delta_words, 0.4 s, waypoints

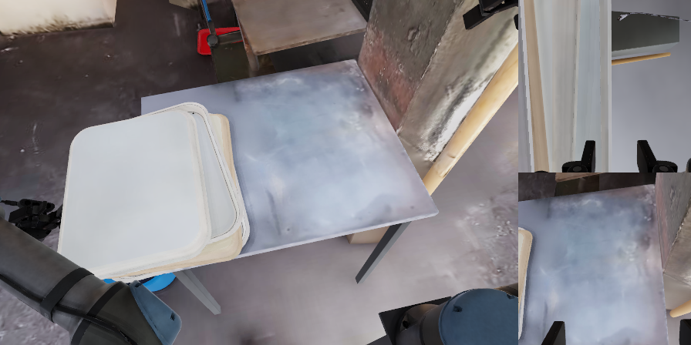R 312 255 419, -28 85 45, 95 20 23, 88. L -565 646 365, 77 -63 11, -61 -77 -19, 37. Camera 723, -6 82 57, 100 7 0

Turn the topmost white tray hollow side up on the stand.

R right 0 L right 49 up 30 away 8 tipaway 1 tipright 6
